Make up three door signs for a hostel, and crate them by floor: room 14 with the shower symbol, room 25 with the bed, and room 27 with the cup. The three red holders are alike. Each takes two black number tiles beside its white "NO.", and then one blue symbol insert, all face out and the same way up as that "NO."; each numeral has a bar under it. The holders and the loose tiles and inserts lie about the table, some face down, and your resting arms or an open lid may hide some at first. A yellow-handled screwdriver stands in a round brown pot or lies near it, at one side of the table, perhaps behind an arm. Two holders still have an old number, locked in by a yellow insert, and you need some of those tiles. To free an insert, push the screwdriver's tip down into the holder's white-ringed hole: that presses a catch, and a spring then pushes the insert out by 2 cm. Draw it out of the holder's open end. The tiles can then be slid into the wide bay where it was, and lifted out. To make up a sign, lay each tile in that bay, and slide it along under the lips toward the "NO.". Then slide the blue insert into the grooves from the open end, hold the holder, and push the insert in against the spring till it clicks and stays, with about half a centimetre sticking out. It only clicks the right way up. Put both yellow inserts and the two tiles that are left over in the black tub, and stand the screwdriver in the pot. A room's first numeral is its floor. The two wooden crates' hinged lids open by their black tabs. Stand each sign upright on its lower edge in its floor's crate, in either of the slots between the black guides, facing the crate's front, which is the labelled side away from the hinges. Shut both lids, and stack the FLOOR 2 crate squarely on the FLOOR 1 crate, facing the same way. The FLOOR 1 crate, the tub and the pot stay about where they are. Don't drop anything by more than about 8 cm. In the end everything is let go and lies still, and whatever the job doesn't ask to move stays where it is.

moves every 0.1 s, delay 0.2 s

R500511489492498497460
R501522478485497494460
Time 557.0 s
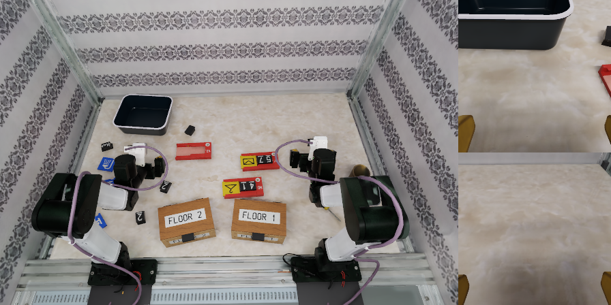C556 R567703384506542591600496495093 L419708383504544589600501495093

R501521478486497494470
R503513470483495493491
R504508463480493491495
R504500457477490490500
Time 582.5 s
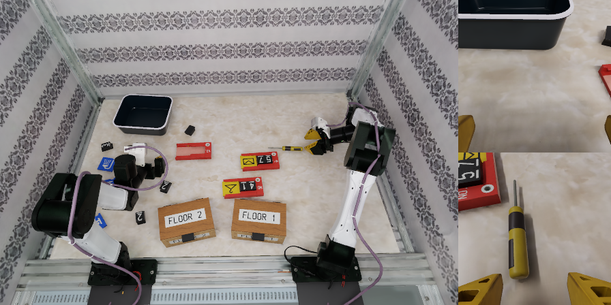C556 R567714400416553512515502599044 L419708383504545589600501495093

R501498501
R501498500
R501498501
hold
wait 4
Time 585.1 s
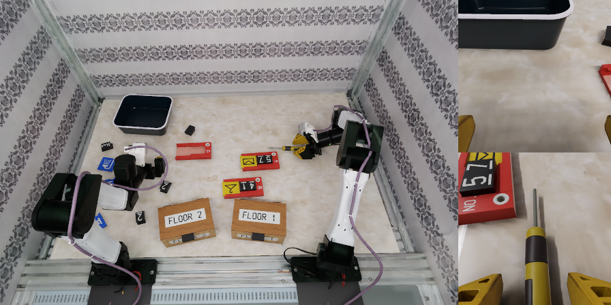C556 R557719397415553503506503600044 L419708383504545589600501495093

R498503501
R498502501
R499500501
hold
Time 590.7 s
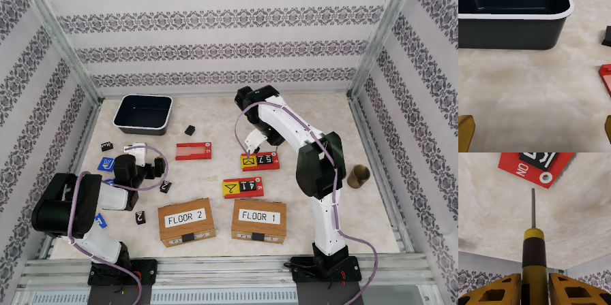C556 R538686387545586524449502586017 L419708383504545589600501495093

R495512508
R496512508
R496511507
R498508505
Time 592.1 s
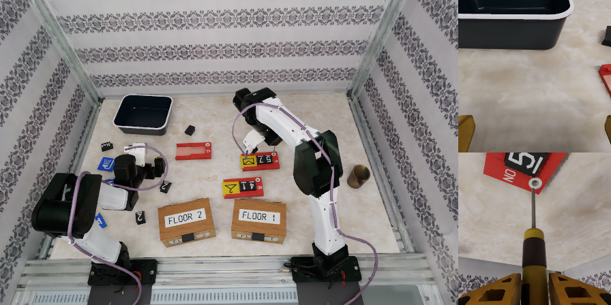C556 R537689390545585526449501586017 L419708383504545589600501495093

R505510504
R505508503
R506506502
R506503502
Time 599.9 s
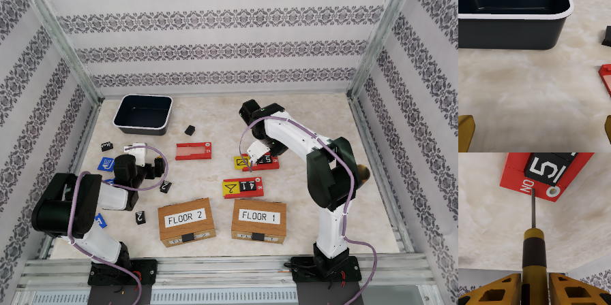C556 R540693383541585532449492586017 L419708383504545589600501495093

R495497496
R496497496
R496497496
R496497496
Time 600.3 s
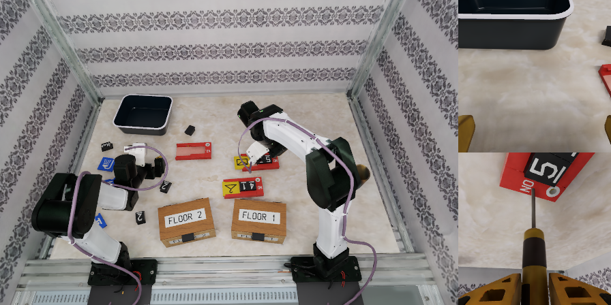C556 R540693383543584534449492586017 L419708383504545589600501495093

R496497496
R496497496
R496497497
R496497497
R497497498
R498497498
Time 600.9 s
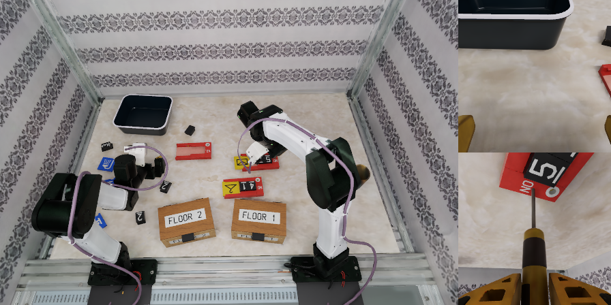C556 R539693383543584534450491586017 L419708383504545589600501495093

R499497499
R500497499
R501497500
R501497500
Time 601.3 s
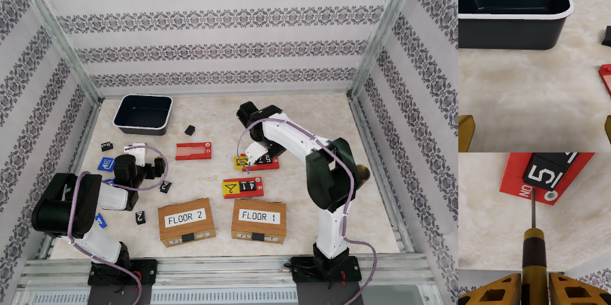C556 R538693383541585534449490586017 L419708383504545589600501495093

R502497500
R502497500
R502497500
R502498500
R502499500
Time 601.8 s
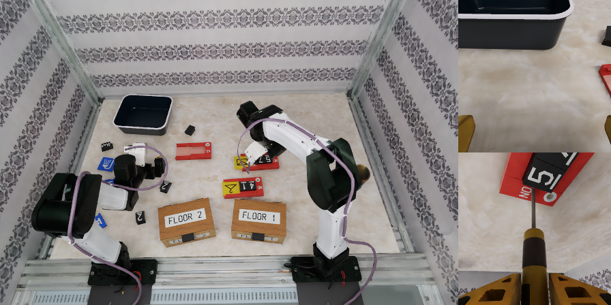C556 R538693382540585534449490586017 L419708383504545589600501495093

R502499500
R502499500
R502499500
R502499500
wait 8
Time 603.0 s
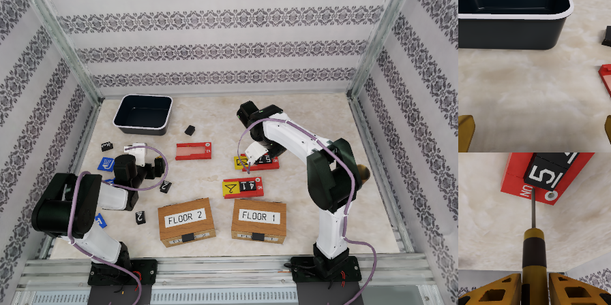C556 R538693382541585534449490586017 L419708383504545589600501495093

hold
R496502500499501500490
R492504499
R485504498
R479505498
R477507499
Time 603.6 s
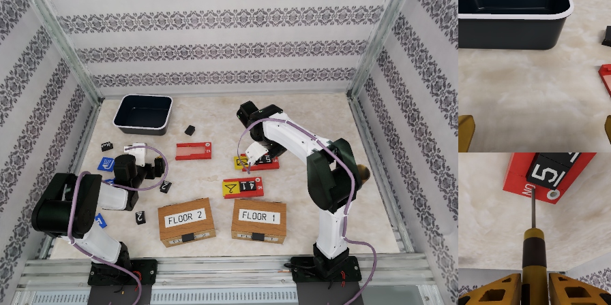C556 R538692382541585533449491586017 L419708383504545589600501495093

R478511500
R480515500497502498490
R482516500496502497490
R483515499497502497490
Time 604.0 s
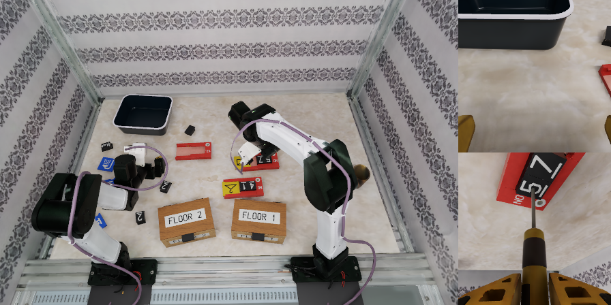C556 R531690381539585536449488585017 L419708383504545589600501495093

R485513500497502498490
R487513500497502498490
R491513501497501498490
R491515500497501498490
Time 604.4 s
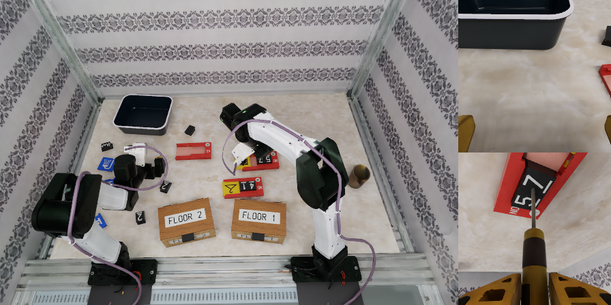C556 R527690381540585535449488585017 L419708383504545589600501495093

R490515500497501498490
R488515501497500498490
R488515502
R492515501498500498490
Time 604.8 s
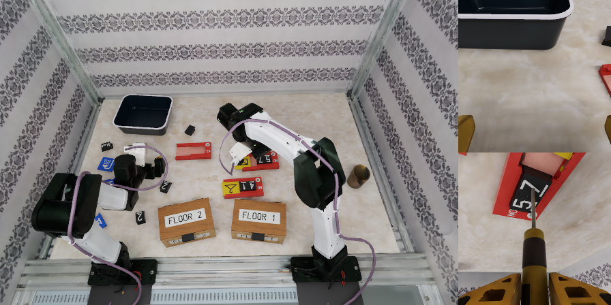C556 R525690381540585535449488585017 L419708383504545589600501495093

R494515501498501498490
R496515501497501498490
R496515501497501498490
R496515501497501498490
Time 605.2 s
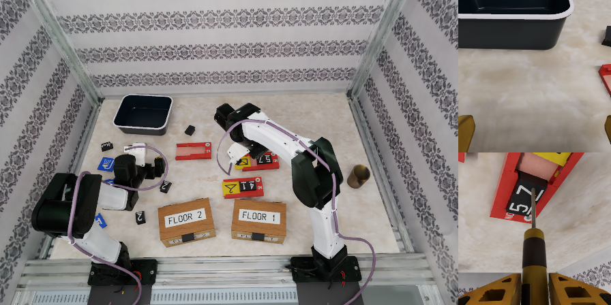C556 R523690381540584536449488585017 L419708383504545589600501495093

R496515501497501498490
R496514501
R497509500
R498509500
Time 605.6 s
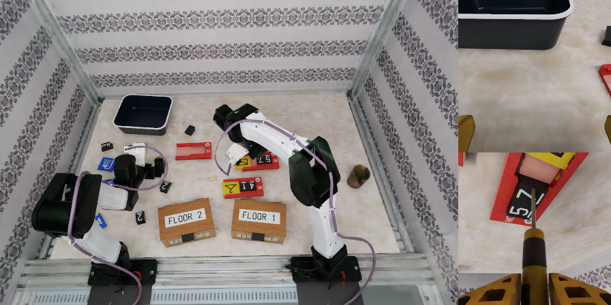C556 R523692381542584535449490585017 L419708383504545589600501495093

R499509500
R499509500
R499508500
R499508499
R499508500
R499508500
R499508500
R499508499
R502500500
R505491500497500500490
R513487504498499501490
R520484507500497502490
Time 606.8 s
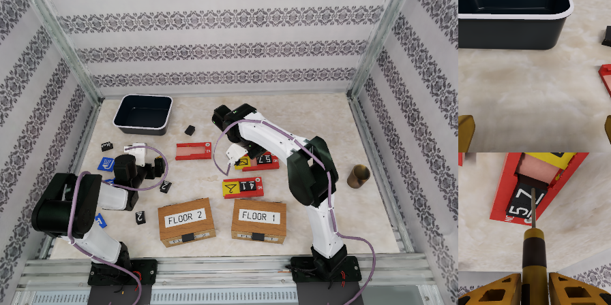C556 R523692381542584535449491585017 L419708383504545589600501495093

R532484508501497502490
R539485508502498503490
R530485504502497503490
R525485503503497504490
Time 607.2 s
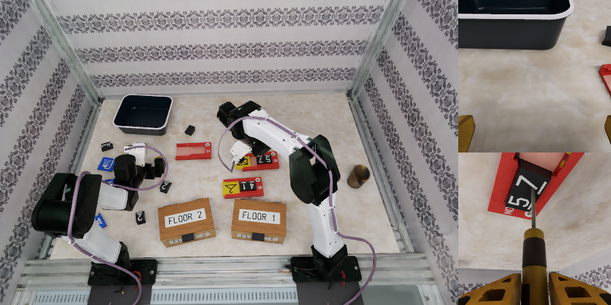C556 R530692384544584533449493586017 L419708383504545589600501495093

R520486502503497504490
R521487501504498504490
R516491500503499504490
R509494499503499504490
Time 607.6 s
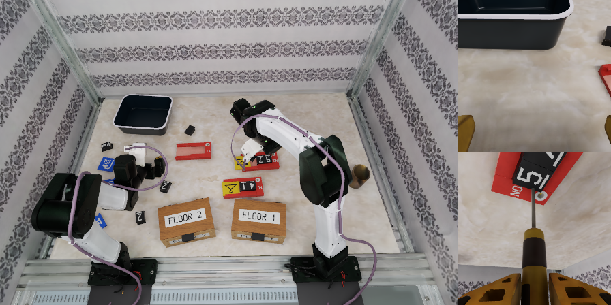C556 R537692385544584532449493586017 L419708383504545589600501495093

R499491499505498505490
R498494498504498504490
R498494499504499504490
R497496498503499504490
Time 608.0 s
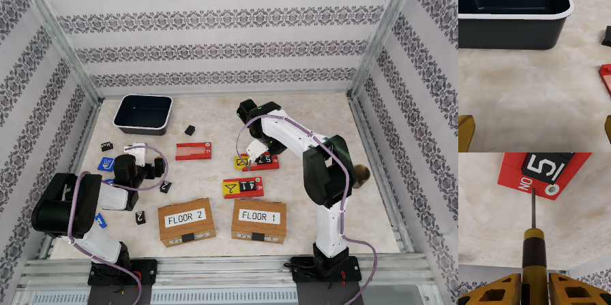C556 R540693384544584531450494587017 L419708383504545589600501495093

R497499497502498503490
R496501496501498503490
R496502496501498503490
R496502497501499503490
R496502496501499503490
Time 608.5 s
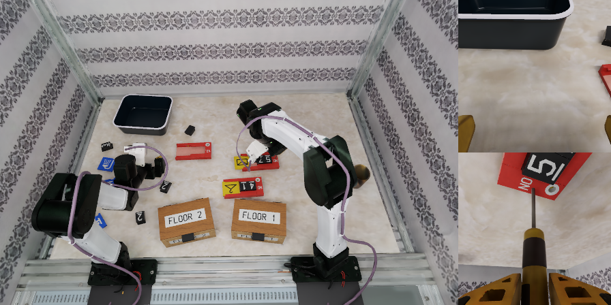C556 R540693384544584532450493586017 L419708383504545589600501495093

R497502496501499504490
R497502497501499504490
R497502497500499504490
R497502497500499504490
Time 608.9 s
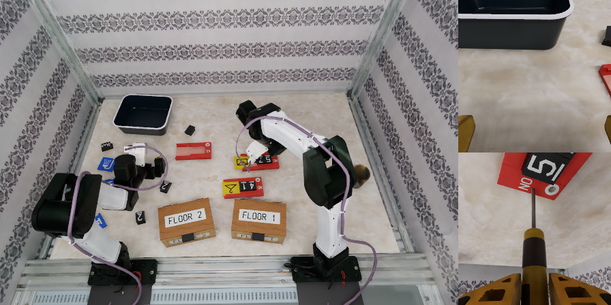C556 R540693384545583533450493586017 L419708383504545589600501495093

R497502497500499504490
R496502497500499504490
R497502497500499504490
R496502497501499504490
R496502498501499504490
R497502497500499504490
R497501497500499503490
R497501497500499503490
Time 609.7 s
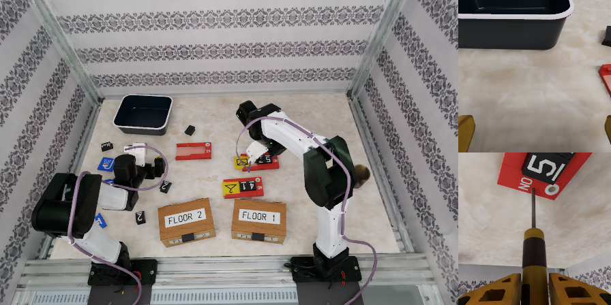C556 R540693384545583533450493586017 L419708383504545589600501495093

R493502497500500503490
R489503496500500503490
R483504496500501503490
R477504496500500503490
R474504497499500503490
R472505496498500504490
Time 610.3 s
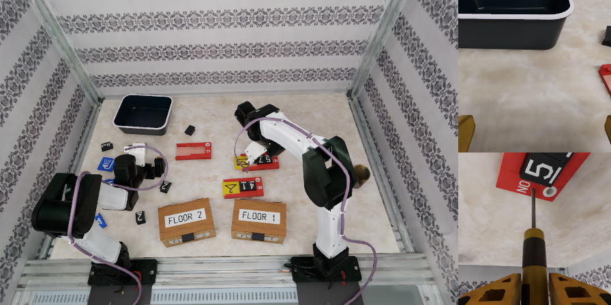C556 R538693384545583534450492586017 L419708383504545589600501495093

R474505495497500504490
R477502494497500503490
R481496495498500503490
R484496495
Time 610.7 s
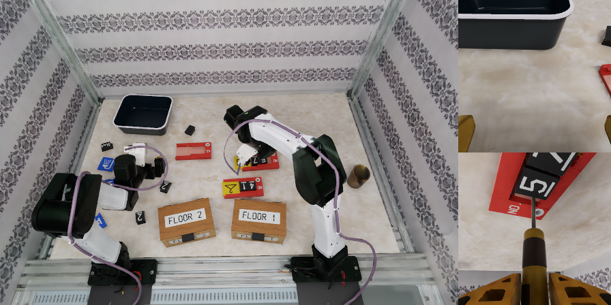C556 R530696384544583534450491586017 L419708383504545589600501495093

R485497495
R489497495
R489497496
R488497496499499502490
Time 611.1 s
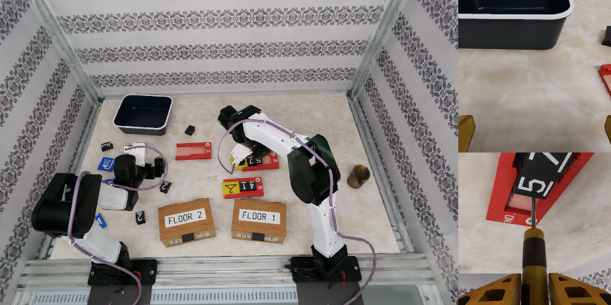C556 R527696384544583534450491586017 L419708383504545589600501495093

R486496496
R486496496499498502490
R489496497
R493496497
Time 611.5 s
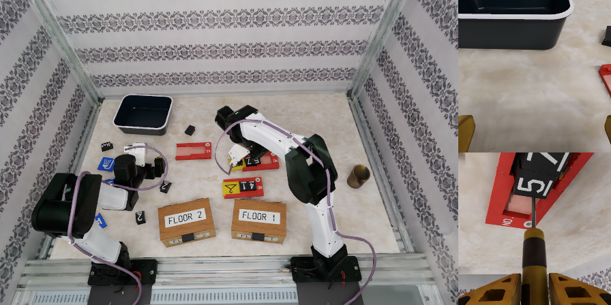C556 R524696383543583534450491586017 L419708383504545589600501495093

R496497497
R496497497
R496496497
R496497497
R496496497
R497496498
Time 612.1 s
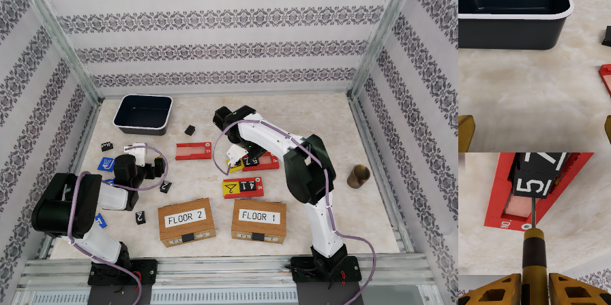C556 R523696383543584534450491586017 L419708383504545589600501495093

R499497499
R501497500
R503497501
R503497501
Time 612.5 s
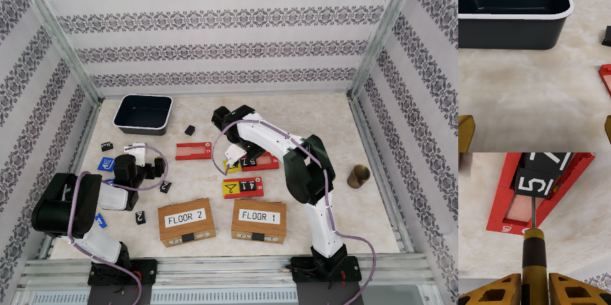C556 R522696382541585533449491586017 L419708383504545589600501495093

R502497502
R502498502
R502498502
R502498502
R502498502
R502498502
R509489498498500497490
R515479494496499495490
R515462490495495495490
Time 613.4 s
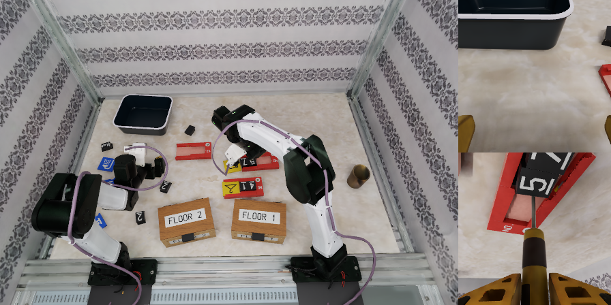C556 R522695382541585533449492586017 L419708383504545589600501495093

R513450487495491496490
R505455476497487497490
R497462464499485499490
R494472459500485500490
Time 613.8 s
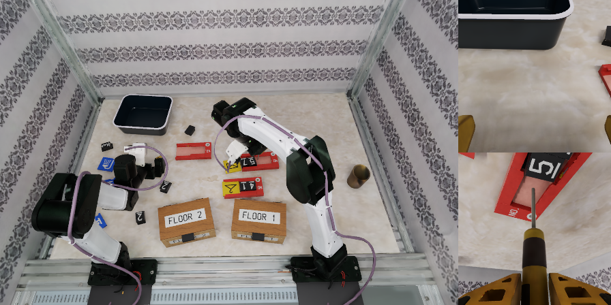C556 R523687381542585531445496584017 L419708383504545589600501495093

R493489461498485499490
R496503470498488498490
R499511478498491499490
R497510485500492501490
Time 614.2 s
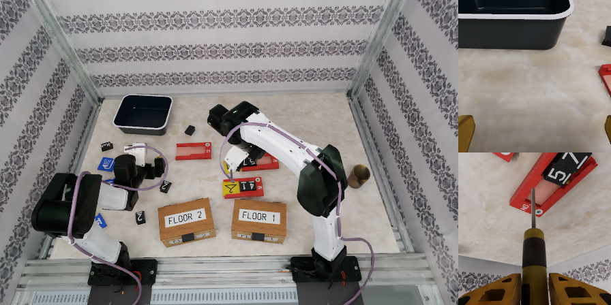C556 R521681369539585535433500575017 L419708383504545589600501495093

R494504490502494503490
R495500494503495504490
R497500497503497504490
R499502497502498503490
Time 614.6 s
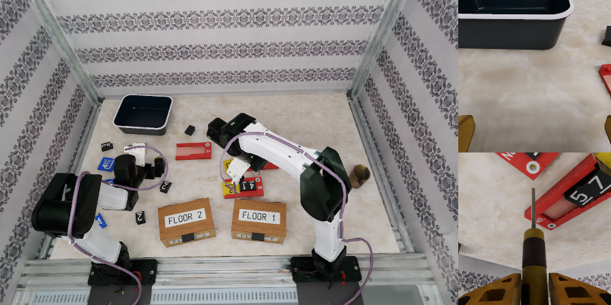C556 R521686365540585534430504571017 L419708383504545589600501495093

R499503497502498503490
R500504496502498503490
R500504496502498503490
R499500497502498503490
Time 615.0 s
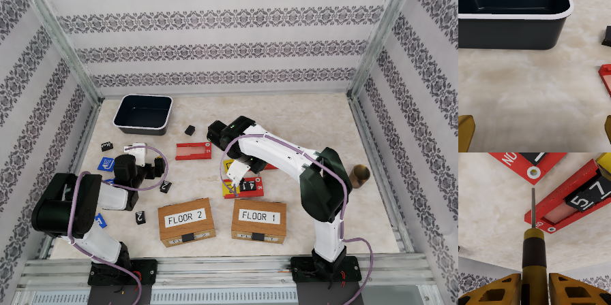C556 R521688364541585534430505571017 L419708383504545589600501495093

R498496499503498504490
R497494499503498504490
R498494498503498504490
R498494498502498504490
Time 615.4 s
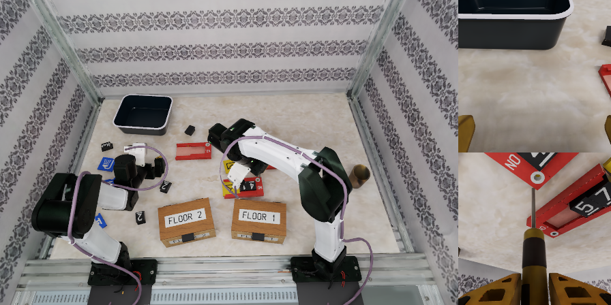C556 R521690364541585534430505571017 L419708383504545589600501495093

R498494498502498504490
R498495498502498503490
R498498498
R498501499
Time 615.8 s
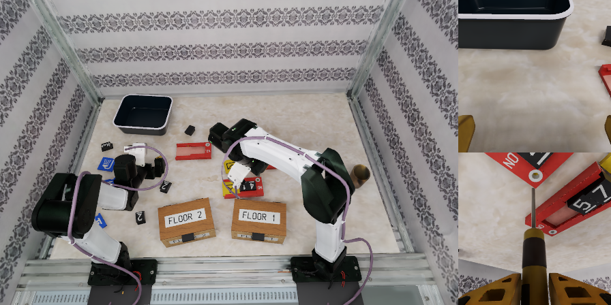C556 R521688364538585536429502570017 L419708383504545589600501495093

R499502500
hold
hold
hold
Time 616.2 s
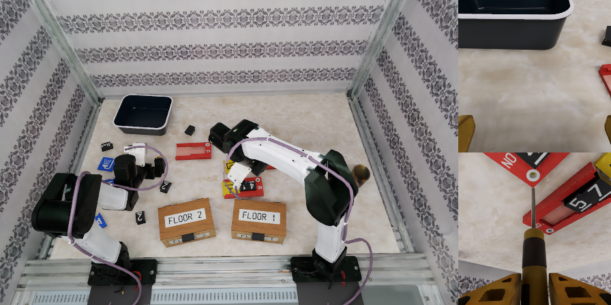C556 R521688364537585537428501570017 L419708383504545589600501495093

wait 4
R500505499
R500508499
R500510500
R499507501
R498507502
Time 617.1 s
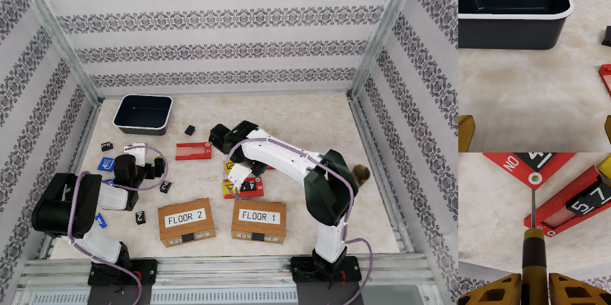C556 R521690363538585536428503570017 L419708383504545589600501495093

R498508502
R498508501
R498506501
R498504501
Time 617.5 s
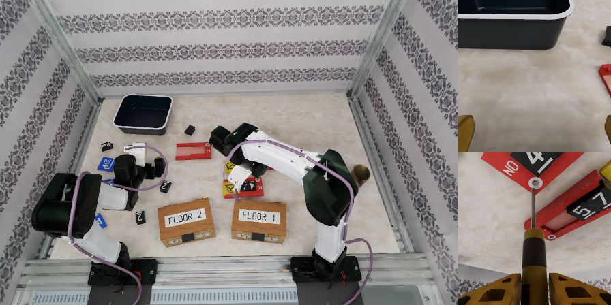C556 R521692363538585536428502570017 L419708383504545589600501495093

R498503501
R499503501
R499502501
R499502501
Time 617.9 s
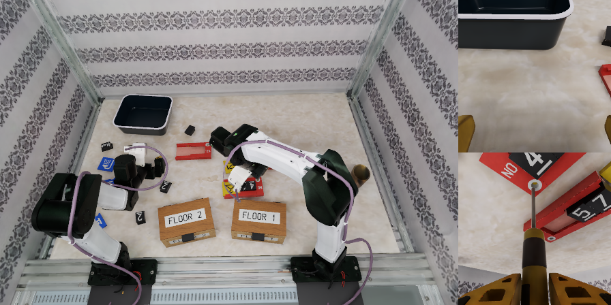C556 R521692363537585537428501570017 L419708383504545589600501495093

R499502500
R499502500
R499502500
R499502500
R499502500
R500502500
R500502500
R501504501
R502507502500501500490
R502510502
R503512502
R502509502
R502509502
R502509502
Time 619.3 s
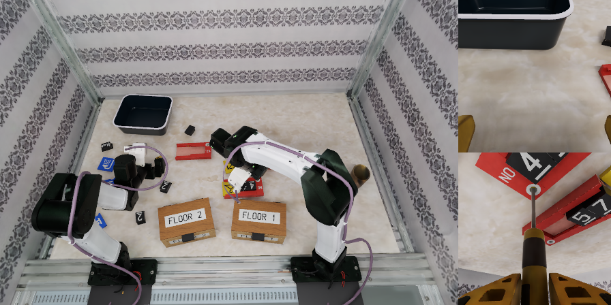C556 R521694363537585537428501570017 L419708383504545589600501495093

R503510501
R503508501
R503506501
R503505501
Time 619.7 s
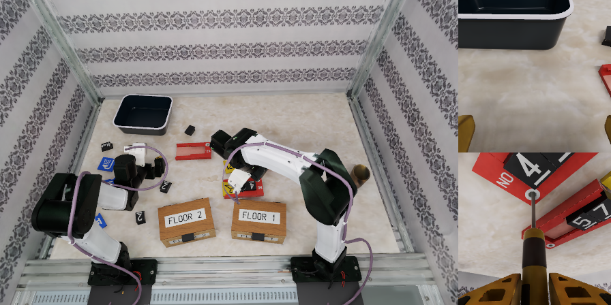C556 R521696364537585537428501570017 L419708383504545589600501495093

R503505501
R503504501
R503504501
R503505501
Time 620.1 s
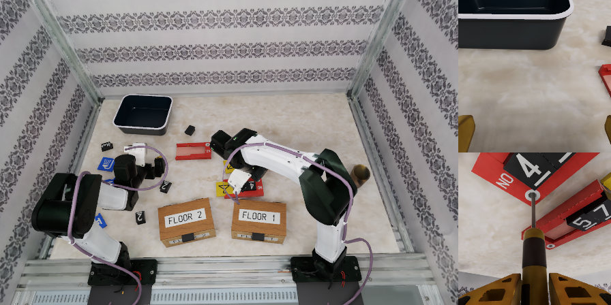C556 R521696364537585537428501570017 L419708383504545589600501495093

R503504501
R503504501
R502504501
R501504500
R501504500
R501504500
R503494497498501498490
R504484493496500496490
R502473494499501499490
R500462496502501502490
R503467487507501507490
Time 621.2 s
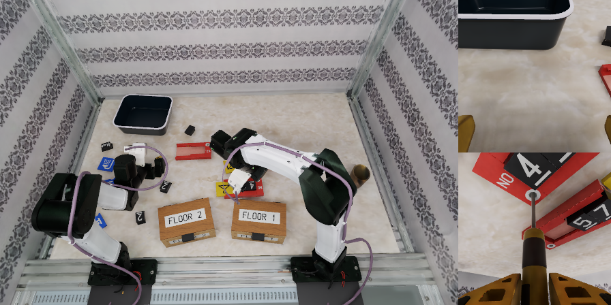C556 R521695364537585537428501570017 L419708383504545589600501495093

R506472480511501510490
R507476478511500510490
R502481486509500508490
R498488496507500506490
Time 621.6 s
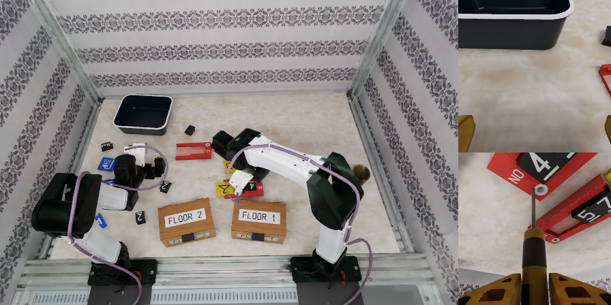C556 R523692359535585538429498570017 L419708383504545589600501495093

R498495498505500504490
R499495497504500503490
R497491498504500503490
R496491499504500503490
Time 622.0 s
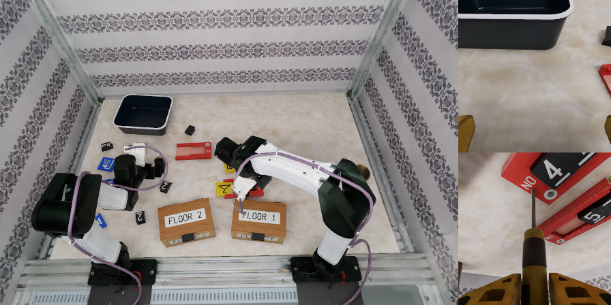C556 R524693356533585540429495570017 L419708383504545589600501495093

R495493498504499503490
R494496498503499502490
R495497498502499502490
R495497498502500503490
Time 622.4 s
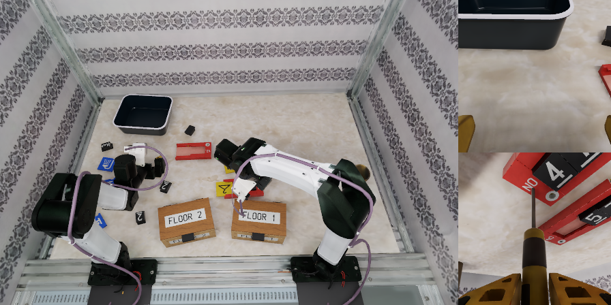C556 R524693356534585541429494570017 L419708383504545589600501495093

R496497498
R496497498
R496497498
R496497498
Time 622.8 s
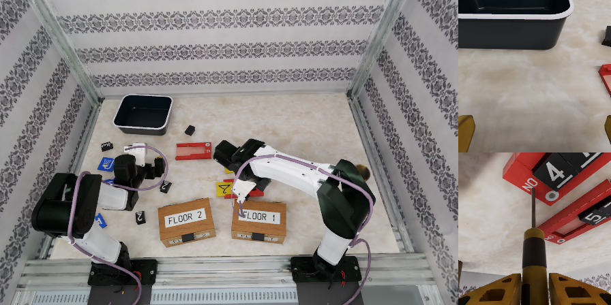C556 R524693356534584542429494570017 L419708383504545589600501495093

R496497498
R496497499
R496497499
R497497499
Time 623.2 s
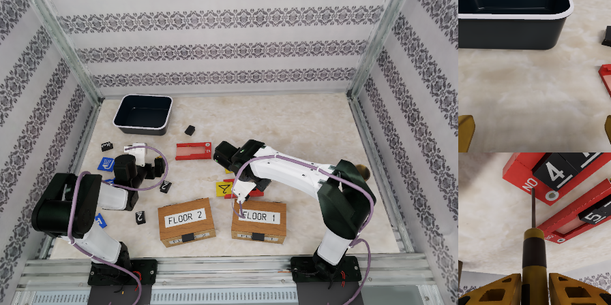C556 R524693356534584543429493570017 L419708383504545589600501495093

R497497500
R498497500
R499497500
R500497500
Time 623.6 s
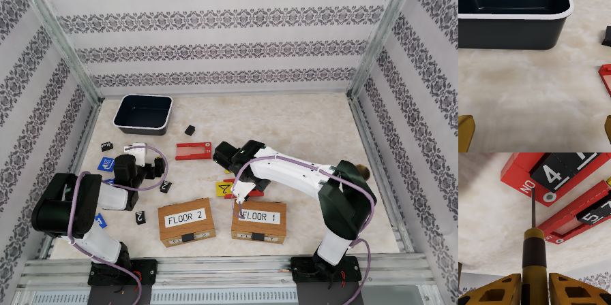C556 R523693356533584543429492570017 L419708383504545589600501495093

R501497500
R501497500
R501497500
R502497501
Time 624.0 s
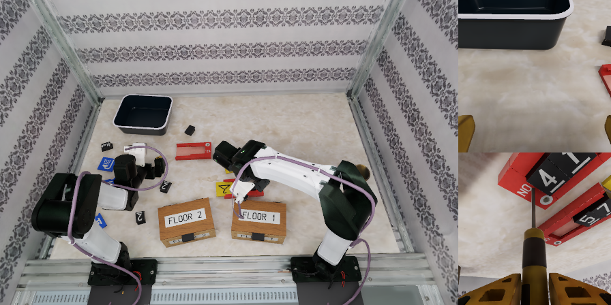C556 R522693355531585543429491570017 L419708383504545589600501495093

R502497501
R502497501
R502497501
R497499500
R493501499500501499490
R487502498
R483503498
R483506499499502497490
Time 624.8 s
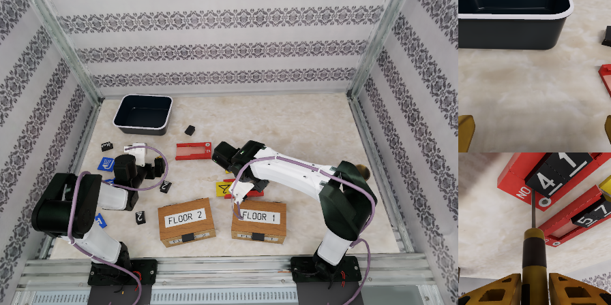C556 R521693355530585544429489570017 L419708383504545589600501495093

R484510498497502495490
R487510498497502494490
R488510497497501494490
R489510497497501495490
